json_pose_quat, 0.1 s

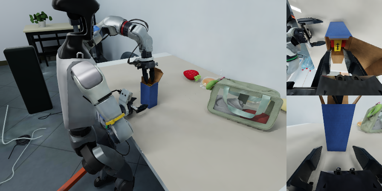R 239 -4 38, 96 28 -5, 28 -96 1, 81. L 294 10 137, 5 -21 -98, 97 24 -1, 29. Camera -60 -638 483, 38 77 -50, 90 -45 0
{"right": {"position": [0.239, -0.004, 0.038], "rotation": [0.095, -0.718, -0.106, -0.681], "gripper": 0.081}, "left": {"position": [0.294, 0.010, 0.137], "rotation": [0.084, 0.614, 0.782, -0.070], "gripper": 0.029}}

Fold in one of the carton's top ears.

{"right": {"position": [0.247, -0.001, 0.042], "rotation": [0.088, -0.720, -0.096, -0.681], "gripper": 0.082}, "left": {"position": [0.296, 0.024, 0.160], "rotation": [0.112, 0.565, 0.813, -0.078], "gripper": 0.028}}
